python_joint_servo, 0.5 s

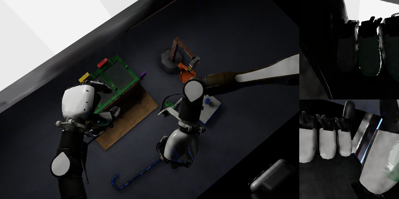R joints -17 -88 76 -115 66 -1, 304 47 97, -19 -7 -98, 57 -82 -6, 49, tips 29 110 71, 31 36 77, 19 75 5, 35 73 -7, 50 72 -24. L joints 15 -58 83 71 -23 -45, 514 117 228, -24 -92 -30, 95 -28 10, 39, tips 38 -110 66, 38 -46 70, 19 -76 8, 34 -74 -5, 46 -74 -24. Camera 274 178 1218, 17 -14 -97, -62 -78 0
right.servo_j([-0.291, -1.537, 1.323, -2.011, 1.160, -0.009])
right.gripper.move(0.049)
right.move_thumb(0.029, 0.110, 0.071)
right.move_index(0.031, 0.036, 0.077)
right.move_middle(0.019, 0.075, 0.005)
right.move_ring(0.035, 0.073, -0.007)
right.move_little(0.050, 0.072, -0.024)
left.servo_j([0.256, -1.017, 1.449, 1.237, -0.396, -0.777])
left.gripper.move(0.039)
left.move_thumb(0.038, -0.110, 0.066)
left.move_index(0.038, -0.046, 0.070)
left.move_middle(0.019, -0.076, 0.008)
left.move_ring(0.034, -0.074, -0.005)
left.move_little(0.046, -0.074, -0.024)

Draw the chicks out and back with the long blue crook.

right.servo_j([-0.325, -1.608, 1.357, -2.052, 1.176, -0.052])
right.gripper.move(0.046)
right.move_index(0.031, 0.035, 0.077)
left.gripper.move(0.045)
